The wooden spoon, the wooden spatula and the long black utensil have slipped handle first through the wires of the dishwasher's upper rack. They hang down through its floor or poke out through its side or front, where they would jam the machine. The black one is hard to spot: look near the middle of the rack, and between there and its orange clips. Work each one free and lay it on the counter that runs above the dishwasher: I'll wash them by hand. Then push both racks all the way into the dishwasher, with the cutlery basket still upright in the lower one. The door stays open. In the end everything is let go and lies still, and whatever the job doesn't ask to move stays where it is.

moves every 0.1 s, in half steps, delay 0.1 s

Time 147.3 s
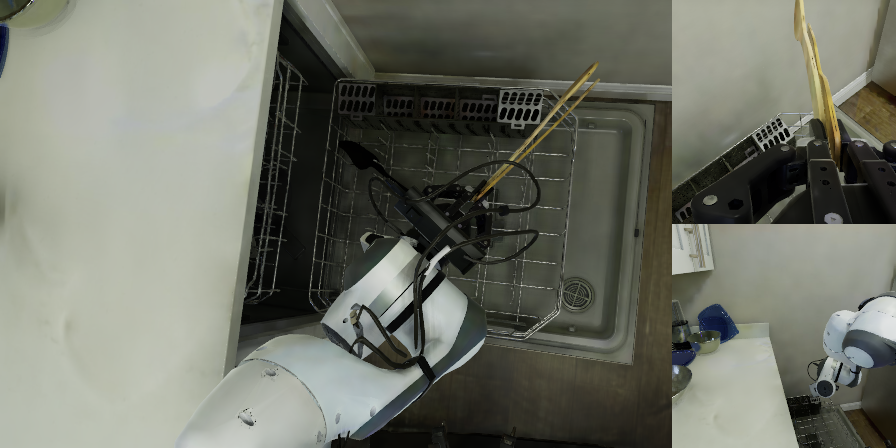C574 R494757289553556563568515429011e448625190

R541466522503546528490
R538466521503546528490
R533466517504546530490
R530468514504546530490
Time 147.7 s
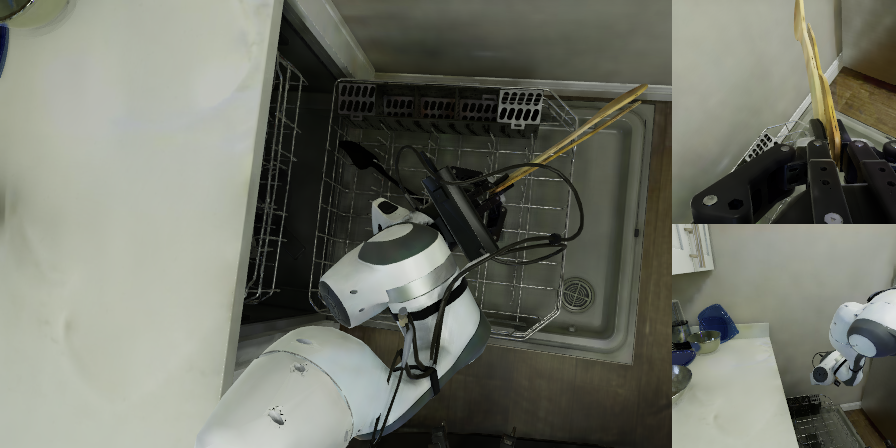C574 R501753290561561551546524415011e455621192

R528464514505546530490
R527462512505548528490
R525460513505548530490
R521458514505546530490
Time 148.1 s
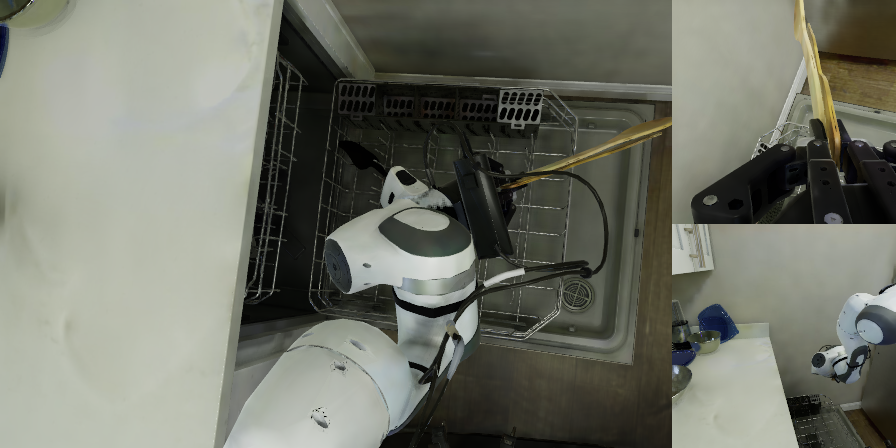C574 R506749290562569537521532407011e463616193

R519452521507546529490
R519446525509546529490
R519438532509546527490
R517434534511546526490
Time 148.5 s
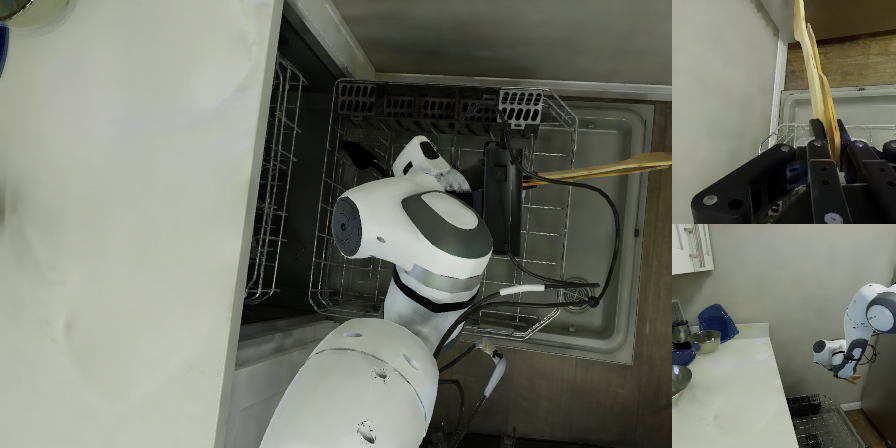C574 R510744290560576525493536407011e470611193

R510448532506532519490
R504466530504520513490
R500482525502510508490
R497492522502504506490
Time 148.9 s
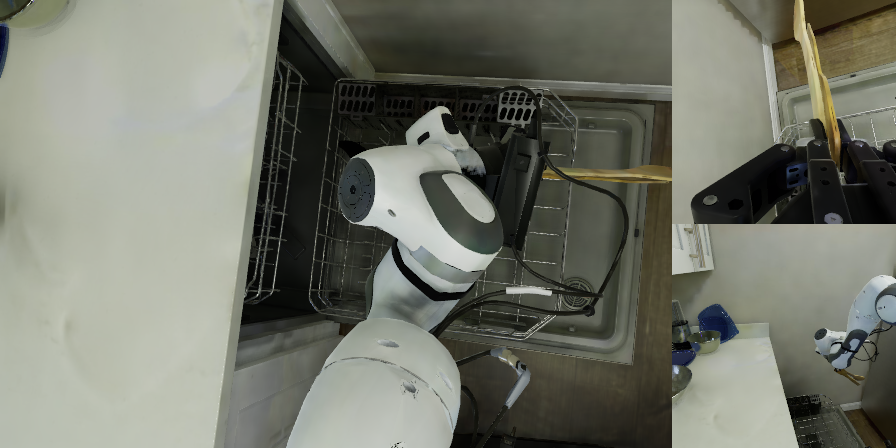C574 R512737291557580518476537411011e475607191

R499494523
R501494523
R503494522
R504494518
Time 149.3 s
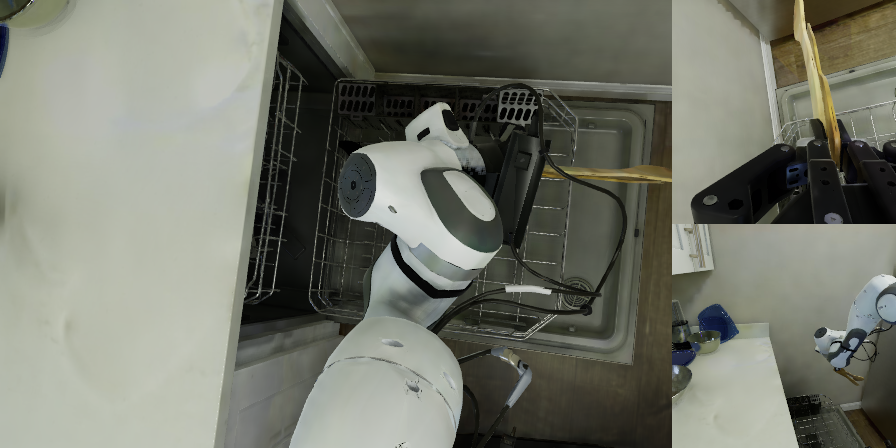C574 R511737292556581518474537411011e476607191

R501498510
R499502504
R498506501
R500506500
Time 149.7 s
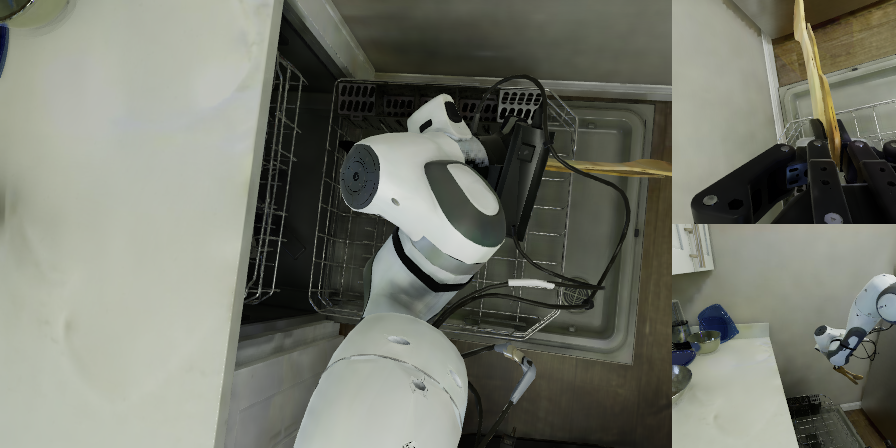C574 R512735294555582518473537411011e477607192

R500506500
hold
hold
hold
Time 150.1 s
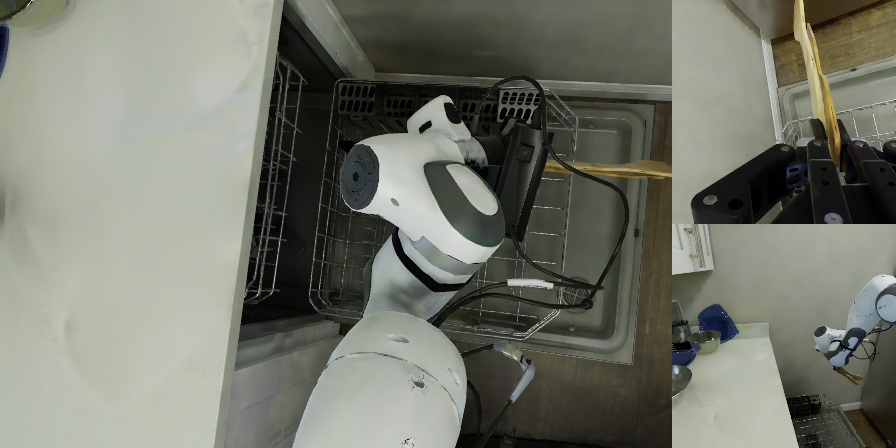C574 R512736294555582518474537411011e477608192

R504480505502514508490
R508462506505530515490
R509444510507538521490
R508432510509542527490
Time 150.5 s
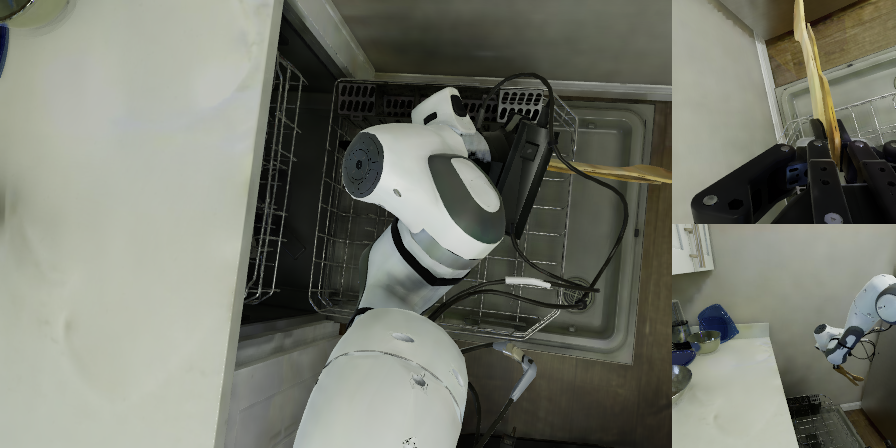C574 R512735295553583514464537414011e478607192

R501426508507542529490
R495424504508542531490
R489422504507540534490
R484422503507538535490
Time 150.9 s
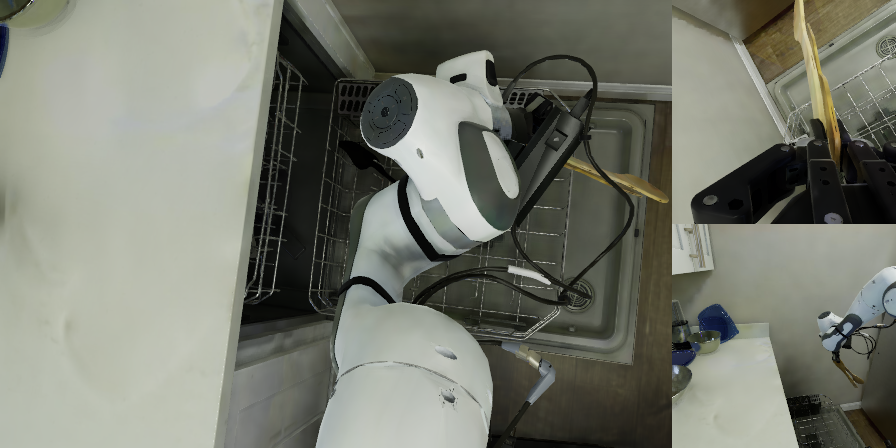C574 R512726297543590507441534427011e482605191

R481420506507538535490
R479418507508536537490
R473414509508536537490
R472412511509534539490
